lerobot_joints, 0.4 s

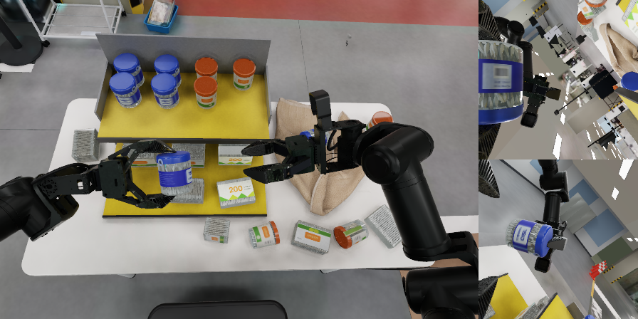R joints -37 -38 20 -103 -62 65 57, 411 -31 313, -11 98 -16, 78 -1 -63, 95. L joints -58 62 -86 -87 -144 59 29, 400 79 296, 7 -100 3, 79 7 60, 85. Camera 149 -2 866, 44 -6 -89, -2 -100 6
{"right_j1.pos": -36.5, "right_j2.pos": -38.1, "right_j3.pos": 19.6, "right_j4.pos": -102.5, "right_j5.pos": -61.9, "right_j6.pos": 65.1, "right_j7.pos": 57.0, "right_grip.pos": 100, "left_j1.pos": -57.9, "left_j2.pos": 62.2, "left_j3.pos": -86.4, "left_j4.pos": -86.7, "left_j5.pos": -144.3, "left_j6.pos": 58.9, "left_j7.pos": 29.4, "left_grip.pos": 90}

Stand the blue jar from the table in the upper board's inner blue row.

{"right_j1.pos": -43.5, "right_j2.pos": -35.1, "right_j3.pos": 25.6, "right_j4.pos": -98.1, "right_j5.pos": -60.6, "right_j6.pos": 68.0, "right_j7.pos": 62.5, "right_grip.pos": 100, "left_j1.pos": -55.7, "left_j2.pos": 58.2, "left_j3.pos": -81.2, "left_j4.pos": -86.0, "left_j5.pos": -149.8, "left_j6.pos": 61.7, "left_j7.pos": 27.8, "left_grip.pos": 46}
